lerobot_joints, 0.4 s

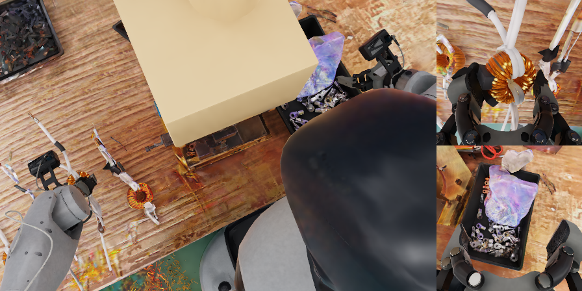R joints -108 -78 124 -132 -51 -28 63, 353 -345 222, 77 22 -60, 25 -97 -3, 121. L joints -6 -14 35 -101 -15 25 -26, 391 425 112, 35 3 -94, 13 -99 2, 74. Camera 147 136 1174, 17 -8 -98, -44 -90 0
{"right_j1.pos": -108.3, "right_j2.pos": -78.5, "right_j3.pos": 123.8, "right_j4.pos": -132.3, "right_j5.pos": -51.0, "right_j6.pos": -27.7, "right_j7.pos": 62.8, "right_grip.pos": 100, "left_j1.pos": -6.2, "left_j2.pos": -13.6, "left_j3.pos": 35.4, "left_j4.pos": -101.5, "left_j5.pos": -15.5, "left_j6.pos": 25.2, "left_j7.pos": -25.7, "left_grip.pos": 61}

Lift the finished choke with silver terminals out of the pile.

{"right_j1.pos": -108.3, "right_j2.pos": -78.5, "right_j3.pos": 123.8, "right_j4.pos": -132.3, "right_j5.pos": -51.0, "right_j6.pos": -27.7, "right_j7.pos": 62.8, "right_grip.pos": 100, "left_j1.pos": -3.8, "left_j2.pos": -12.0, "left_j3.pos": 29.7, "left_j4.pos": -102.8, "left_j5.pos": -13.5, "left_j6.pos": 26.2, "left_j7.pos": -27.8, "left_grip.pos": 27}
